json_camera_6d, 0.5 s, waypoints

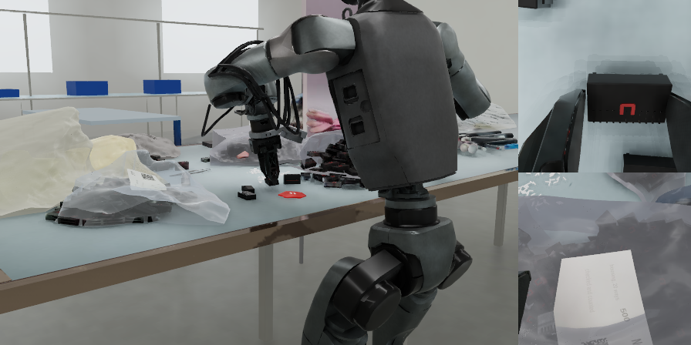R 278 -176 1313, -71 52 48, 49 -13 86, 82. L 26 12 1169, 17 96 23, 24 18 -95, 37. Camera 242, 0 -98 -18
{"right": {"position": [0.278, -0.176, 1.313], "rotation": [-0.514, -0.842, 0.163, 0.487, -0.130, 0.864], "gripper": 0.082}, "left": {"position": [0.026, 0.012, 1.169], "rotation": [0.955, -0.215, 0.202, 0.243, 0.184, -0.952], "gripper": 0.037}}

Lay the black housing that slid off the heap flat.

{"right": {"position": [0.278, -0.176, 1.313], "rotation": [-0.514, -0.842, 0.162, 0.486, -0.131, 0.864], "gripper": 0.082}, "left": {"position": [0.020, 0.016, 1.174], "rotation": [0.972, -0.108, 0.207, 0.223, 0.165, -0.961], "gripper": 0.027}}
